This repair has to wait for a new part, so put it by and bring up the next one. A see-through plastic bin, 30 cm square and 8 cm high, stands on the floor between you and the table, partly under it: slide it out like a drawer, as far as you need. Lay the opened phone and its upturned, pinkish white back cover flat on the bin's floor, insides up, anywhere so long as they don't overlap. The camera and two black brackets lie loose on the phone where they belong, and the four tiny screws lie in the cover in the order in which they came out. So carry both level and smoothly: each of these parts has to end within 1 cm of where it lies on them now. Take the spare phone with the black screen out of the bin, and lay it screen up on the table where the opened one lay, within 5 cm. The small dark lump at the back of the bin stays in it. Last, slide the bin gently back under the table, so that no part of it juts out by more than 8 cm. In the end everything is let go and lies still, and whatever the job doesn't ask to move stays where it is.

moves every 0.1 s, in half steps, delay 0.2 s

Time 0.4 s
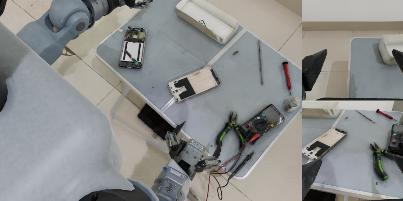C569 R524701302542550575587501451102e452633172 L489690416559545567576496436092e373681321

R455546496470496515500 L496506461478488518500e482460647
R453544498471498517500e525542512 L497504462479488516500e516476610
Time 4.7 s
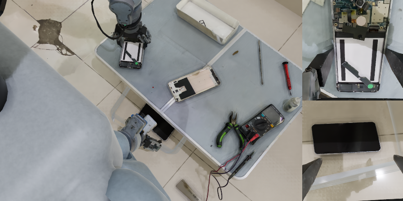C569 R495768323537582543573503432102e516677222 L477717378499600507599501489072e396622401

R472510471485500513500 L488452492501534499487
R470502470488500513500 L480462484501536499490
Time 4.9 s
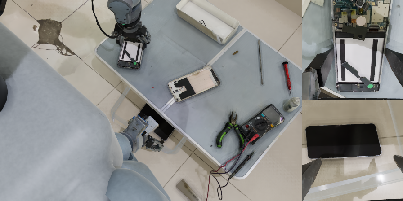C569 R494771321535585540573502432102e516677222 L476713378500600507597502478072e395620401

R467500467488500513500e485500481 L466480475501534499490
R464500462485500513500e481502480 L463492472501530499490
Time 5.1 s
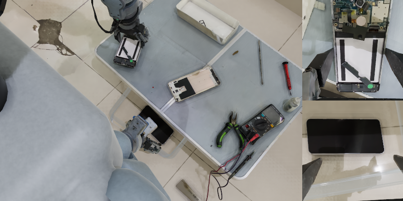C569 R491771318530589535573502432102e515677221 L474709376502600507593501463072e391618401

R460500458482500516500 L462498468500528500490
R457500461484500518500 L463498466500528500490
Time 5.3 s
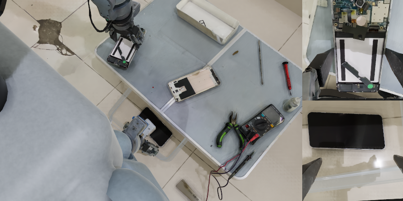C569 R488771314527591531573502432102e514677220 L471709375502600508590501456072e388617401

R462498462485500516500 L463498466499528499490
R460500458484500515500 L463498466497528500490
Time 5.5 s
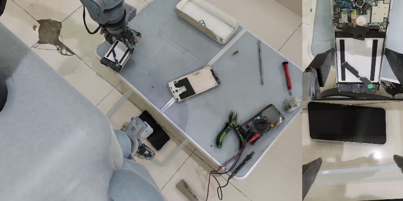C569 R484771310520595526573503432102e513677219 L467708372503600508585501447072e385616400

R460500458482500516500e475504485 L462498468499528501490e476478497
R459498459482500516500e471504484 L462498468500528500490e476476497
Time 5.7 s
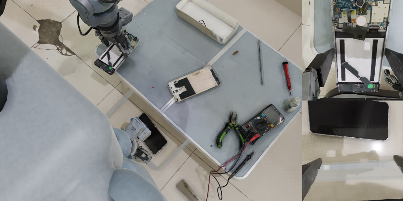C569 R480771306515597520573503431102e512677218 L463708369504600506579501439072e382615400

R454498452481502518500 L462498470501528499490
R450498448478500521500 L462498470500526500490
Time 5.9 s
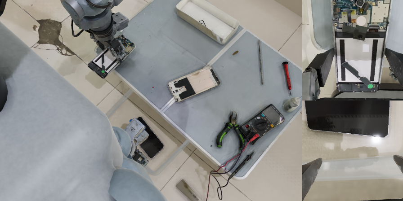C569 R475770300508599511572502431102e510678216 L459709366505600506571501429072e378612399

R463498463484500515500 L475498477500518500490
R465498468486500515500 L491498489500508500490
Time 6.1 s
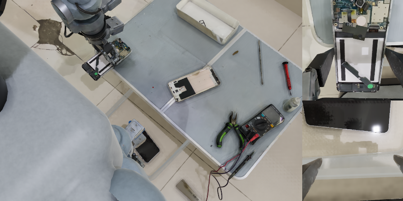C569 R470770295501600504572502431102e509678216 L455708364505600506565501424072e376611399

R453500454481500521500 L498498496
R463500461484500515500 Le506484505
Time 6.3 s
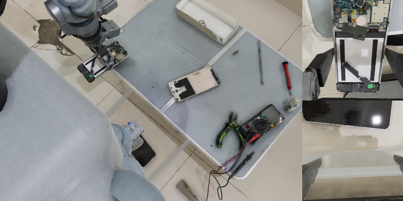C569 R466770292495600498572503431102e508678216 L455708363505600505563501422072e375611398

R499476499496494502500 Le507482504
R519450523504486496500e542494522
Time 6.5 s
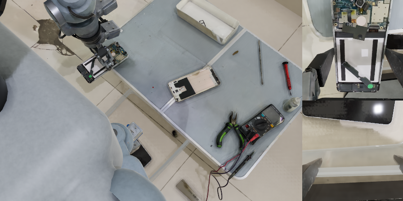C569 R463769289491599494572502431102e508678216 L454709363505600505563501422072e376610399

R521444533508486494500e554492527
R520462529510478495489
